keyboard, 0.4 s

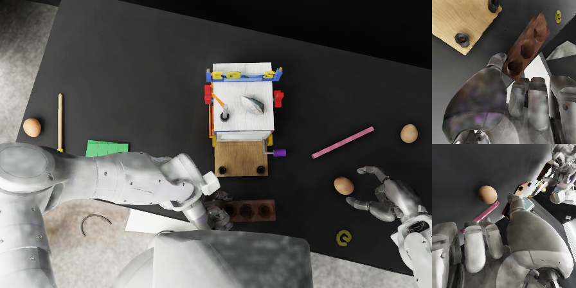R 375 947 24, -59 79 17, -46 -16 -87, 71, tips -57 -55 200, -55 -142 201, -24 -78 96, -5 -82 91, 16 -87 80. L 38 962 -32, 83 56 8, 4 9 -99, 52, tips -50 65 199, -50 128 200, -25 77 99, -5 79 94, 14 83 85. Camera 1012, 0 99 15, 100 0 0

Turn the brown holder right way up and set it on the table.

R> z2 L> f5 s1 k7 q1 j7 x22
